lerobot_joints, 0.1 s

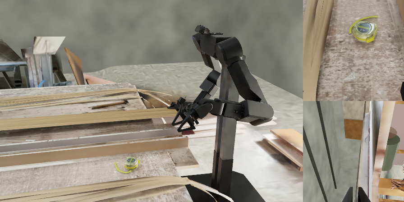R joints 28 19 15 -71 -105 57 6, 333 -228 28, 95 27 12, 12 3 -99, 5. L joints -20 -31 28 115 32 -10 -48, 449 439 203, 84 9 -54, 2 -99 -14, 99. Torso joints 0. Base. Camera 788 1694 803, -16 -93 -34, -99 17 0
{"right_j1.pos": 27.9, "right_j2.pos": 18.8, "right_j3.pos": 14.6, "right_j4.pos": -70.9, "right_j5.pos": -105.3, "right_j6.pos": 57.2, "right_j7.pos": 6.0, "right_grip.pos": 5, "left_j1.pos": -20.1, "left_j2.pos": -30.6, "left_j3.pos": 28.1, "left_j4.pos": 114.8, "left_j5.pos": 31.7, "left_j6.pos": -10.0, "left_j7.pos": -47.6, "left_grip.pos": 99, "t1.pos": 0.0, "forward.pos": 0.0, "left.pos": 0.0, "turn_left.pos": 0.0}

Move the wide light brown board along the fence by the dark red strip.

{"right_j1.pos": 27.9, "right_j2.pos": 18.8, "right_j3.pos": 14.7, "right_j4.pos": -70.9, "right_j5.pos": -105.2, "right_j6.pos": 57.2, "right_j7.pos": 6.0, "right_grip.pos": 0, "left_j1.pos": -20.1, "left_j2.pos": -30.6, "left_j3.pos": 28.1, "left_j4.pos": 114.8, "left_j5.pos": 31.7, "left_j6.pos": -10.0, "left_j7.pos": -47.6, "left_grip.pos": 99, "t1.pos": 0.0, "forward.pos": 5.8, "left.pos": 7.5, "turn_left.pos": 0.0}
